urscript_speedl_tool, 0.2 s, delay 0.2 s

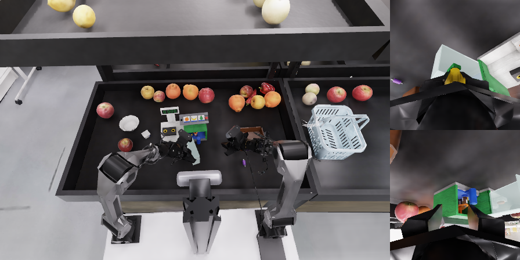R 136 963 547, -56 66 50, -68 -3 -73, 40. L -57 961 489, 32 87 36, -77 2 64, 16. Camera 1084, -2 84 54, 100 2 0

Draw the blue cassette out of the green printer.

speedl(in_tool([-0.045, 0.068, 0.100, 0.01, -0.01, -0.03]), a=5) # right
rq_move(136) # right
speedl(in_tool([0.029, 0.101, -0.016, 0.01, 0.02, 0.02]), a=5) # left
rq_move(218) # left
